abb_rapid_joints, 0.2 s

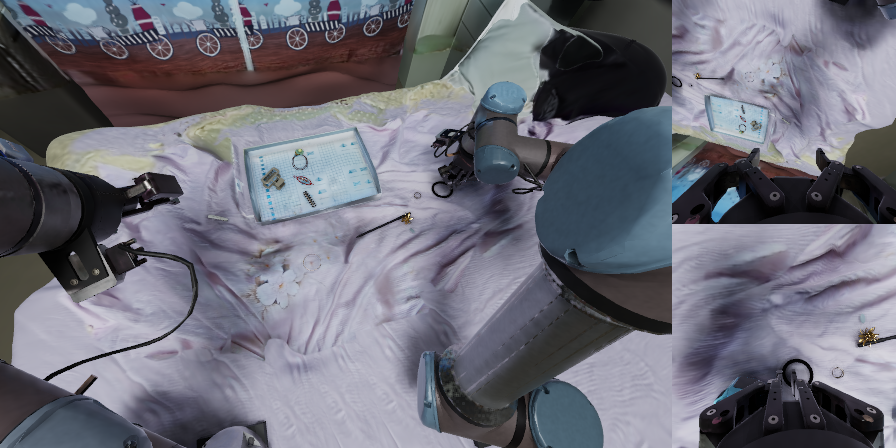R joints 65 -68 114 -136 -92 -24, 537 -394 60, 0 -4 -100, 0 100 -4, 16. L joints 59 -123 118 -108 -75 -43, 408 269 407, 45 2 -89, -24 97 -10, 88. Camera 162 36 785, 40 -9 -91, -21 -98 0
T_ROB_R: MoveAbsJ [65.1,-67.8,113.7,-136.1,-92.2,-23.9], vmax, fine, tool0;
T_ROB_R: g_MoveTo 16.2;
T_ROB_L: MoveAbsJ [58.7,-122.5,118.1,-108.0,-75.4,-43.0], vmax, fine, tool0;
T_ROB_L: g_MoveTo 87.6;

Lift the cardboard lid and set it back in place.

T_ROB_R: MoveAbsJ [68.1,-73.5,111.3,-130.4,-90.8,-21.3], vmax, fine, tool0;
T_ROB_R: g_MoveTo 16.3;
T_ROB_L: MoveAbsJ [51.1,-111.6,119.0,-112.1,-73.9,-74.9], vmax, fine, tool0;
T_ROB_L: g_MoveTo 71.5;
